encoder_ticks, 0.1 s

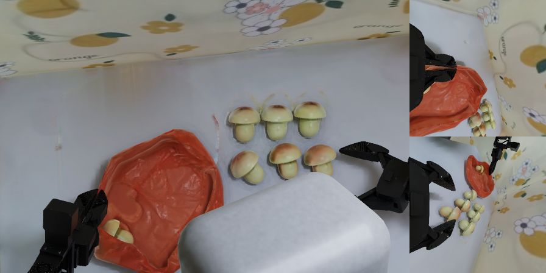R joints 59 -84 3 -117 -51 -19 12, 252 -216 89, 44 71 -55, 75 -63 -21, 89. L joints 60 44 14 -143 36 30 7, 267 249 86, 66 -28 -69, -39 -92 0, 1. Camera 119 55 1105, 22 -3 -97, -14 -99 0
2721,1090,2078,714,1473,1832,2184,89,2736,2547,2207,421,2463,2387,2126,1

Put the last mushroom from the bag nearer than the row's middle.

2678,1120,2083,694,1522,1871,2229,88,2736,2547,2207,421,2463,2387,2126,0
